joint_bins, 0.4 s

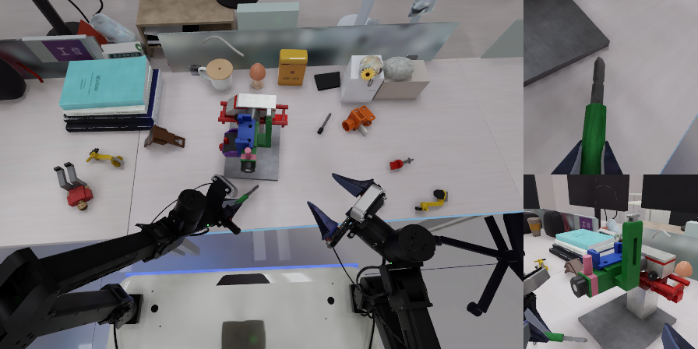R joints 5 22 16 8 -42 3, 220 -178 246, 71 71 1, 71 -71 -3, 86. L joints -42 85 30 20 9 -9, 254 21 68, 46 -67 -58, -71 -67 22, 13. Camera 32 -29 793, 39 -3 -92, -4 -100 1

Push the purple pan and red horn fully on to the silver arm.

128 128 128 128 128 128 253 115 123 123 142 93 74 0
